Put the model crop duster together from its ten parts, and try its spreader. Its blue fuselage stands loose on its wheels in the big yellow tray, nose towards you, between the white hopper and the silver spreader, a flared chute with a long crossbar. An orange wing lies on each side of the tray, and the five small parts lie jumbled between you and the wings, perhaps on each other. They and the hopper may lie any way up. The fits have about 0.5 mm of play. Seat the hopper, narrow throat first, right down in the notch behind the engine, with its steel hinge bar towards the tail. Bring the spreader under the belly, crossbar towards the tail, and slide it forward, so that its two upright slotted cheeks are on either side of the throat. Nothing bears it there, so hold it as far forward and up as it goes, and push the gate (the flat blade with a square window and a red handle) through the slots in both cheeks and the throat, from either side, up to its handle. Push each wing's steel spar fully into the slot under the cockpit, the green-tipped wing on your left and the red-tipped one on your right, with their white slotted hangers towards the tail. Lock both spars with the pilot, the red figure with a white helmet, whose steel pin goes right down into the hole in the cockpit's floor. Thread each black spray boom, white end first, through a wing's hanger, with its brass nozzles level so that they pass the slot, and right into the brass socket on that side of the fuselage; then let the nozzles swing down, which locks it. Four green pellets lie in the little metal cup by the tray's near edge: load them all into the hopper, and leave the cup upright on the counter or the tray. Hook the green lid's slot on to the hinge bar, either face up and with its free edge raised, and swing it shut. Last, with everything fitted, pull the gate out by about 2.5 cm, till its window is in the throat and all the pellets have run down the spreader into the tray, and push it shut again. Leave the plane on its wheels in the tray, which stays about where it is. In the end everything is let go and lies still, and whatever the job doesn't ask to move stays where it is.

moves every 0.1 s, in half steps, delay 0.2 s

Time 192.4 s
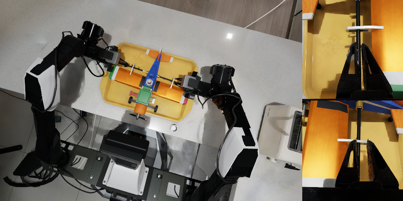C585 R527682285427558535533485593013 L477687303577561482467514407005

L511500496
L511500496
L513500496
L513500496
L506500500
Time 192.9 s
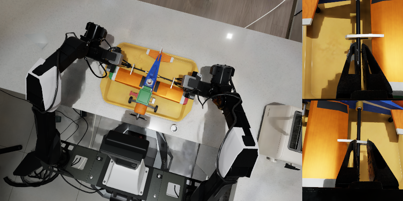C585 R527682285427558535533485593013 L480687302577561482467514407005

hold
hold
hold
L500502500499502503514
L500502500501502502508
hold
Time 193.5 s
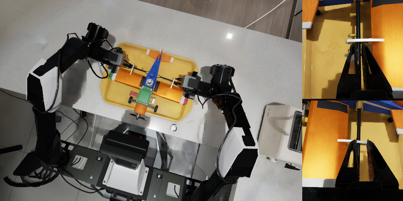C585 R527682285427558535533485593013 L480687302577561481467513407008

hold
hold
hold
L492482502
L487462504
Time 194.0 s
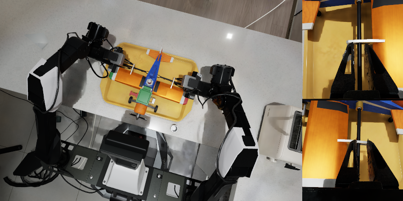C585 R527682285427558535533485593013 L480686302577561481466514407013

L490468507
L494486508
L497498503
hold
hold
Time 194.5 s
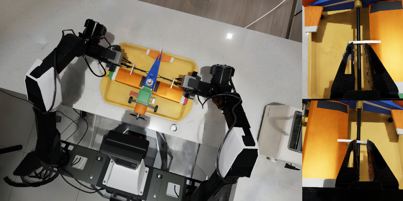C585 R527682285427558535533485593013 L480682302577561481466514407013

hold
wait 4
L488490502
L474478504
L485450480499498504500
L502424453497498511500
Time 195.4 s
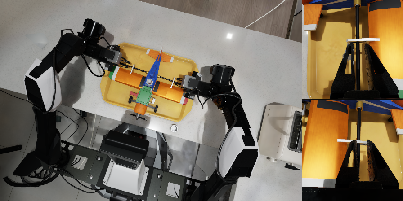C585 R527682285427558535533485593013 L477681302576561480466513407013

L515440428499500511506
L518476425500500513506
L513504422494502514500
L515524428494504513500
L512538433496502514500
